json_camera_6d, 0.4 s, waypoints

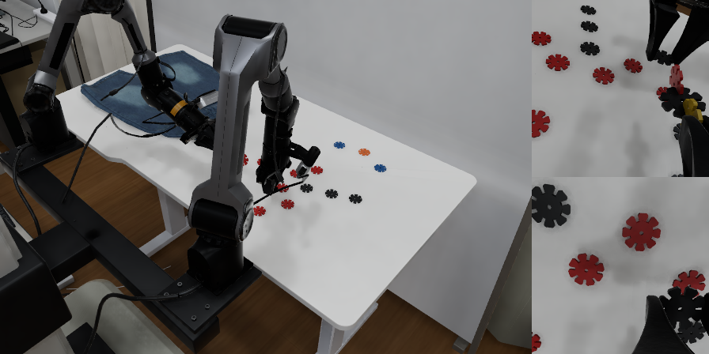R 14 18 1086, -8 74 66, -41 58 -70, 31. L -106 -68 1127, 74 67 -10, -43 35 -83, 2. Camera 794, 0 -76 -66
{"right": {"position": [0.014, 0.018, 1.086], "rotation": [0.908, 0.328, -0.260, -0.411, 0.582, -0.702], "gripper": 0.031}, "left": {"position": [-0.106, -0.068, 1.127], "rotation": [0.520, -0.655, -0.548, -0.429, 0.355, -0.831], "gripper": 0.002}}

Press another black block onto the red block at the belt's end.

{"right": {"position": [0.012, 0.013, 1.051], "rotation": [0.770, 0.559, -0.309, -0.609, 0.498, -0.618], "gripper": 0.000}, "left": {"position": [-0.074, -0.041, 1.092], "rotation": [0.393, -0.466, -0.793, -0.609, 0.514, -0.604], "gripper": 0.000}}
